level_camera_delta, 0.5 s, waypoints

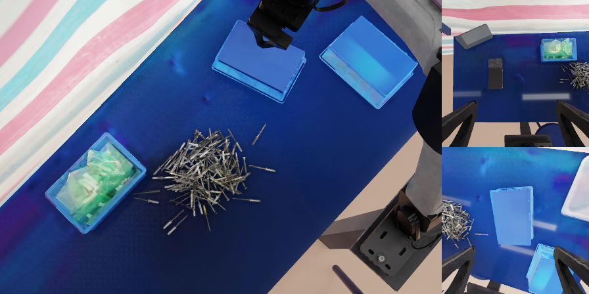R 89 799 357, -21 98 -6, 52 16 84, 90. L -223 641 -127, -36 88 33, 69 1 72, 90. Camera 959, 0 98 19, 100 0 0

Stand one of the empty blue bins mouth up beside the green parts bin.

R490547504472488498500
